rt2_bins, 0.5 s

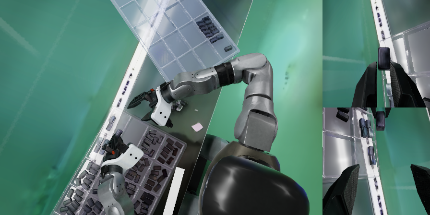R 289 -109 138, 61 61 -50, 73 -20 65, 59. L 315 -19 129, 34 -75 -56, -73 17 -67, 13. Camera 169 2 881, 8 -20 -98, -93 -36 0

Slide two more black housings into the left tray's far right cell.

0 124 100 123 157 152 66 70 133 139 119 104 160 167 255
